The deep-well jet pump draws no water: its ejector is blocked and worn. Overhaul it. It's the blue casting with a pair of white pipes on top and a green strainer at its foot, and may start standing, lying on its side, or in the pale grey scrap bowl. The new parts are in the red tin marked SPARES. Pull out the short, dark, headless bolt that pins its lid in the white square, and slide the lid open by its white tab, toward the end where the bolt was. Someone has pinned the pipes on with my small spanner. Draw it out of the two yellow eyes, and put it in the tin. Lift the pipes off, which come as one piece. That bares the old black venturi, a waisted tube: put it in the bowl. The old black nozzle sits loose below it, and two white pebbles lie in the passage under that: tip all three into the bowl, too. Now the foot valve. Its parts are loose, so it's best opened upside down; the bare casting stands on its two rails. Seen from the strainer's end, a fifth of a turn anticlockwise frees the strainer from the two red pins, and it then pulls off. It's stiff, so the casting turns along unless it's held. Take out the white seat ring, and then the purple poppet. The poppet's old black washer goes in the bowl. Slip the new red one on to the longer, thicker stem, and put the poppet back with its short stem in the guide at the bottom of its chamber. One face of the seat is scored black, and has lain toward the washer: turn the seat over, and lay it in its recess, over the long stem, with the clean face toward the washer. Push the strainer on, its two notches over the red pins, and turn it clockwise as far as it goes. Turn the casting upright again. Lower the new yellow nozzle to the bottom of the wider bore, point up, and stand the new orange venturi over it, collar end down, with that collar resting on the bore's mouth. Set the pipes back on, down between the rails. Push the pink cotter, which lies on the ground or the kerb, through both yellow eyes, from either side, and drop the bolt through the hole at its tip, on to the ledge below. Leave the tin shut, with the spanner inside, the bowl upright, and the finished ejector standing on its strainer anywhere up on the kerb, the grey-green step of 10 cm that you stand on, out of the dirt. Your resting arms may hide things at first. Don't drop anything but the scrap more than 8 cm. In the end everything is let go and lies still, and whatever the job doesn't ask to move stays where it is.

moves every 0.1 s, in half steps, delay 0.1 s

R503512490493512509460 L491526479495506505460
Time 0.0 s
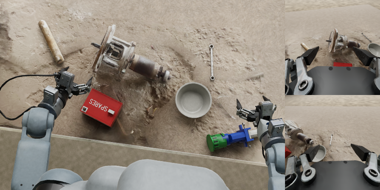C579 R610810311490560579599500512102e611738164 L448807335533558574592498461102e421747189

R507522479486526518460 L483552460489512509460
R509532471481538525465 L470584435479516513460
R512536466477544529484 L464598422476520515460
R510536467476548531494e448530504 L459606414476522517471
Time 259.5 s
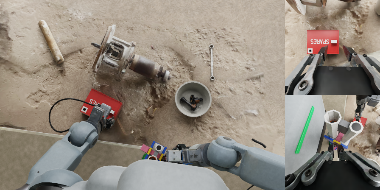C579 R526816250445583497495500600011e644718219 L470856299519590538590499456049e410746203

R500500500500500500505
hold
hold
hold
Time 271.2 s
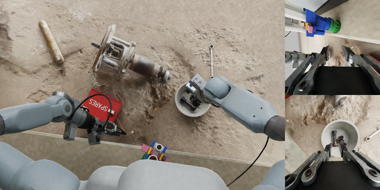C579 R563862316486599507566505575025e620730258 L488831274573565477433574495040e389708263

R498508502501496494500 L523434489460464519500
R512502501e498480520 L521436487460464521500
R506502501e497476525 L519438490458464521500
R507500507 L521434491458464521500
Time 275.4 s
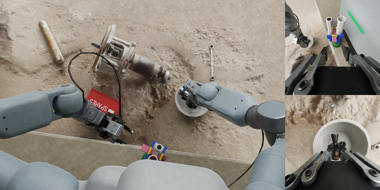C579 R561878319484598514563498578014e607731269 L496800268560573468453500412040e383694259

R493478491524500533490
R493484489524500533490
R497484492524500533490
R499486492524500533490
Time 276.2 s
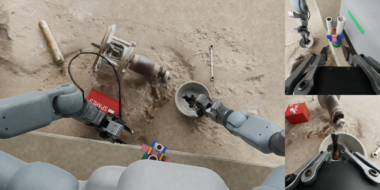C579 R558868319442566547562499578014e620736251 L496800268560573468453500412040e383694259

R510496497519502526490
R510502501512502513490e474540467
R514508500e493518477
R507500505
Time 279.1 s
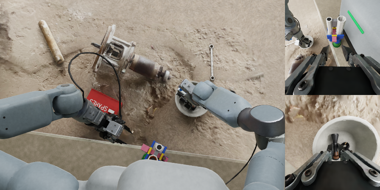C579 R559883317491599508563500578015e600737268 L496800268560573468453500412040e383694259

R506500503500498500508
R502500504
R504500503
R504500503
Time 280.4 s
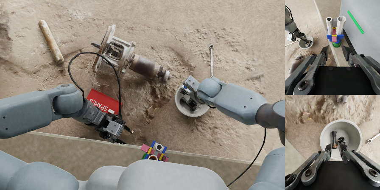C579 R561866317491599507563500578023e613725269 L496800268560573468453500412040e383694259

R504500498
hold
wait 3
R491480477502496504500
R481460456503490508500
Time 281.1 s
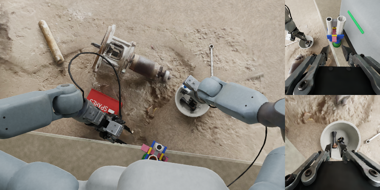C579 R562865316491599508562500579023e615722270 L496800268560573468453500412040e383694259

R465436426504484514500
R453420413506480517500e562440480
R450414403506478517500e560434479
R450414401506476517500
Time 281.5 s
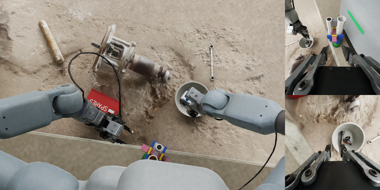C579 R556852303481598511553501585023e626714265 L496800268560573468453500412040e383694259

R452414401506478517500
R454416401504480518500
R452414403504478518500
R454414403506478517500
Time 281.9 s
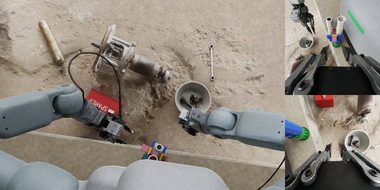C579 R548836284469594511539502592023e636704257 L496800268560573468453500412040e383694259

R454414401506480517500
R454414401504480518500e532458462
R454414403504478518500e528460462
R456414405506478517500
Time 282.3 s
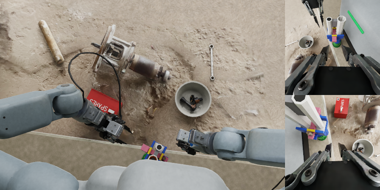C579 R540819266456589510525501597023e643696249 L496800268560573468453500412040e383694259

R464428416504484516500
R467440429501486512500
R483466464501492506500
R492486487
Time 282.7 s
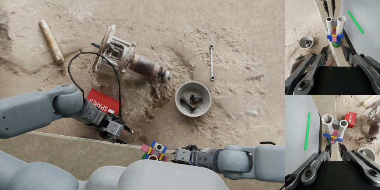C579 R533807251447585507514500599023e647692242 L496800268560573468453500412040e383694259

hold
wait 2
R484524502
R468550504
R470554504
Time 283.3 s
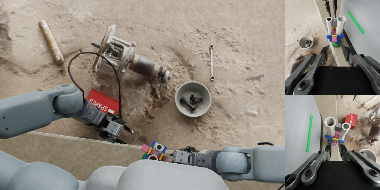C579 R532807250447584507513500599023e647692243 L496800268560573468453500412040e383694259

R478546503
R488528503
R494516503
R498506502500500500477
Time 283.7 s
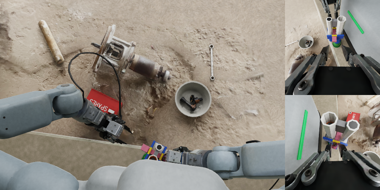C579 R527815251447584507513500599023e642701250 L496800268560573468453500412040e383694259

R498504502500500500477
R500502502502500500486
R500502502500500500491
R502502500500500500491
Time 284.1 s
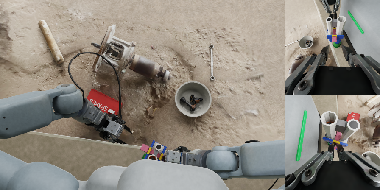C579 R526816251447584507513500599010e641701251 L496800268560573468453500412040e383694259

R502502502500500500491
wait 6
R502488502
R502474500
R496462497
R494460497
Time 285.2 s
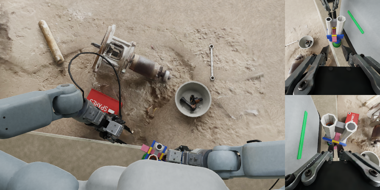C579 R527813252447584508513499599010e642699250 L496800268560573468453500412040e383694259

R498448496
R502438498
R533496492500498500491
R567558488500494500491
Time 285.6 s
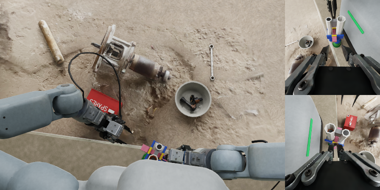C579 R528805252446584508512499599010e645694246 L496800268560573468453500412040e383694259

R595600486498494496491
R598606490498496496491
R595606488498496496491
R597606488498494496491
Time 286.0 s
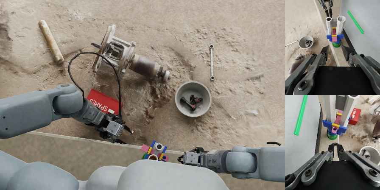C579 R541819250446584505508499600010e647693242 L496800268560573468453500412040e383694259

R595604488500494498491e499532488
R595606488500494498491e495540491
R583590488498496496491
R568574494500496496491
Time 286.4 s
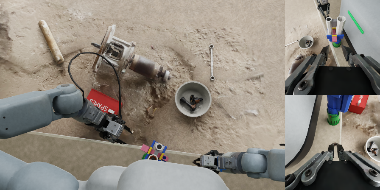C579 R561841247446584502503499600010e647699240 L496800268560573468453500412040e383694259

R534540498
R514516498
hold
R494498499
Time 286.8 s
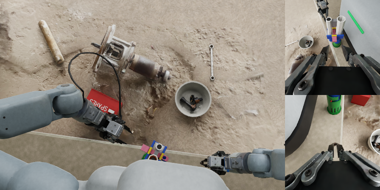C579 R568848247447585502502499600010e645702241 L496800268560573468453500412040e383694259

R494500501
R496500500
R496498500
hold
R498504498
R498510498
R498516498
R498510500
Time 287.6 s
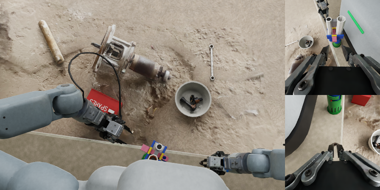C579 R568850247447585501502499600010e645703242 L496800268560573468453500412040e383694259

R498510500
R496512500
R496514500
R498510500
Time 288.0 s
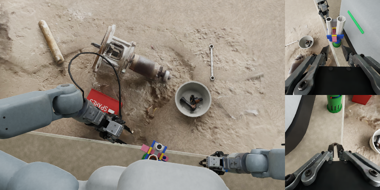C579 R568852247447585501502499600010e644705243 L496800268560573468453500412040e383694259

R500508500
R498506500
R498508500
R496508500
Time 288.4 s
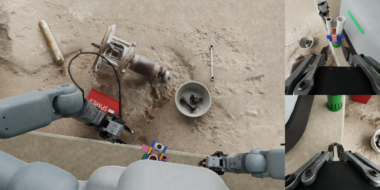C579 R568854247447585501502499600010e643706243 L496800268560573468453500412040e383694259

R498508500
R500500500
hold
R500498500
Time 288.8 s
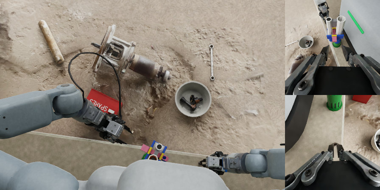C579 R568854247447585502502499600010e643707244 L496800268560573468453500412040e383694259

R500496500
hold
R498498498
R498498496
R498498496
R498498496500500500519
R498500496500500500519
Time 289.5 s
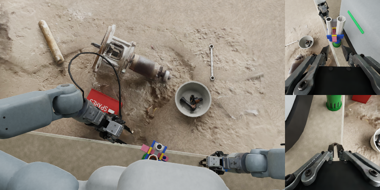C579 R568854247447585502502499600011e643707243 L496800268560573468453500412040e383694259

R498500498500500500516
R498500496498500500505
hold
hold
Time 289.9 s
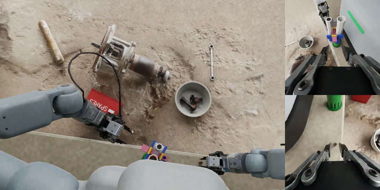C579 R568854247447585502502499600027e643706243 L496800268560573468453500412040e383694259

hold
R514474500
R530450500
R512416519500488502529
R482392534500478502529
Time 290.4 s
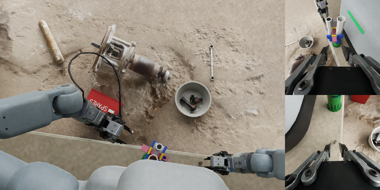C579 R572848246447585500500501600031e646701240 L496800268560573468453500412040e383694259

R451380562502470504520e516438486
R437382562502466504506e508452499
R430382573505466505500
R432382569503464506500
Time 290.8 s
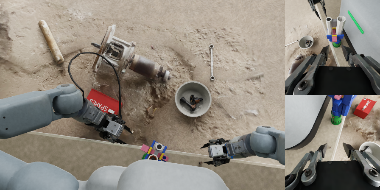C579 R564826256448584487479501598055e648689240 L496800268560573468453500412040e383694259

R429386563502460504500
R427388559502458504500
R407400532500450504500e458482584
R394412509502442504500e440494600
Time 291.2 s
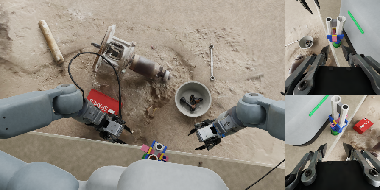C579 R550804266452583472451501587055e643682253 L496800268560573468453500412040e383694259

R378436475501436506500
R377454453499434506500
R395470448499446504500
R414478458500456502500e409524576
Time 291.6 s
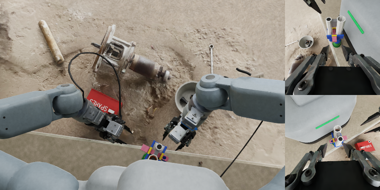C579 R528792260466582453419500559055e627682274 L496800268560573468453500412040e383694259

R455488477500476500500e452520536
R479496494500494502500
hold
hold
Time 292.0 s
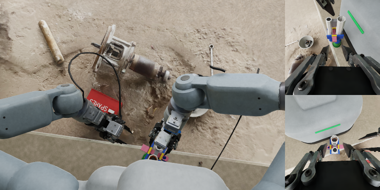C579 R519790256473582449411499546055e617684282 L496800268560573468453500412040e383694259

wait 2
R495522489
R487542475
R485556460496498499500
R485560460
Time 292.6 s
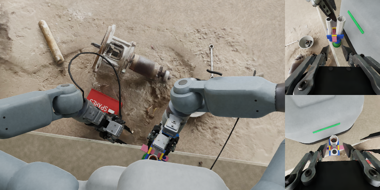C579 R518796254472582449411499546055e615688283 L496800268560573468453500412040e383694259

R488548469
R493532477
R497516488e498522496
R499508492e501516496
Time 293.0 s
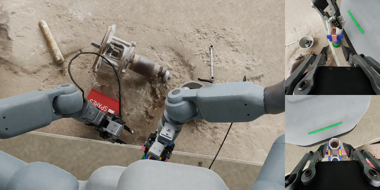C579 R515804248473581448411500546055e612694284 L496800268560573468453500412040e383694259

R498502496500500500460
R500500498500500500460
R500500498500498500460
R500500498500498500467
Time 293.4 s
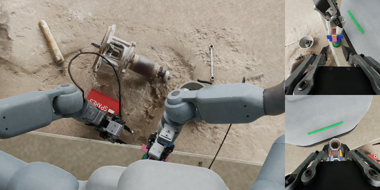C579 R515805248473581448411500546034e612696284 L496800268560573468453500412040e383694259

R500500498500500500467
R500500498500500500467
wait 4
L508512497
L515524492
L519530488498498500500
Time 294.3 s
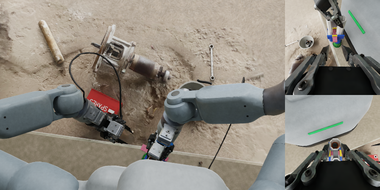C579 R515805248473581448411500546034e612696284 L496801268560573468453500412040e383695259

L518532486
L509520491
L501508496
hold
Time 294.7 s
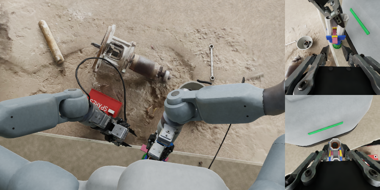C579 R515805248473581448411500546034e612696284 L500806266561573468454500411040e385699262

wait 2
L515522492
L532540482498498500500
L543552471
L543558471498498500500
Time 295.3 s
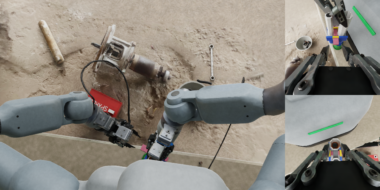C579 R515805248473581448411500546034e612696284 L503809265561573469455500411040e387701264

L532546478
L518532482
L509518493
L505510495
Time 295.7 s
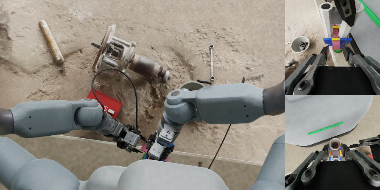C579 R515805248473581448411500546034e612696284 L510818261561572469456499410040e392709268

L502504498500500500460
L502502498500500500460
L500502498500500500471
L500502498500500500476
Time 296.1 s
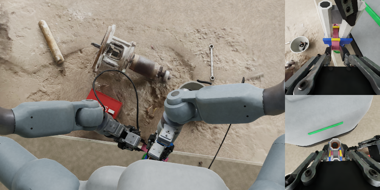C579 R515805248473581448411500546034e612696284 L510819260561572469456499410024e393710269

L500502498500500500476
L500502498500500500476
L500502498
L500500500
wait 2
L489500505
L475502511
L466502516
L466502518
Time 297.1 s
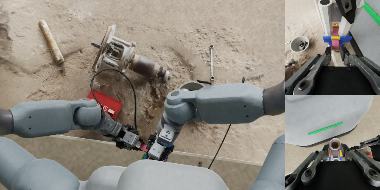C579 R515805248473581448411500546034e612696284 L508819261562572469455499411024e392709268

L466502520
L466504520
L466506520
L466504520
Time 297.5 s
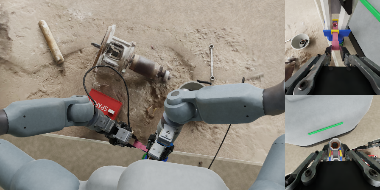C579 R515805248473581448411500546034e612696284 L502819264562572468455499411024e390706266

L464504522
L464504522
L468504520
L472502518
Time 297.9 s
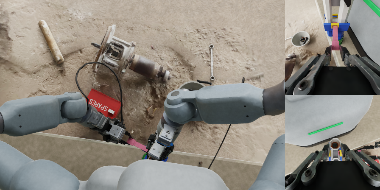C579 R515805248473581448411500546034e612696284 L496820267562572468455499411024e388704265

L476502515
L485500512
L489500511
L491500511
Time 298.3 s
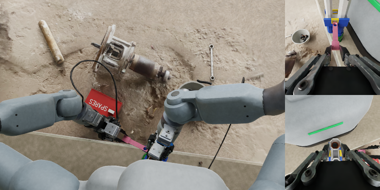C579 R515805248473581448411500546034e612696284 L492821269561573468455499411024e387703264

L487502512e497504490
L487504512e497504490
L491504509
L495502509
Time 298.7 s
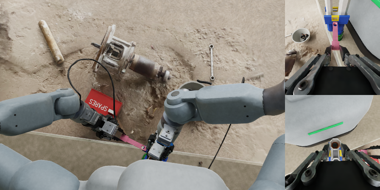C579 R515805248473581448411500546034e612696284 L490822270561573468455499410024e387703263

L500498504
L502496504
L502496502
L502496502
L502496502
L502496502
L502496502
L502496502
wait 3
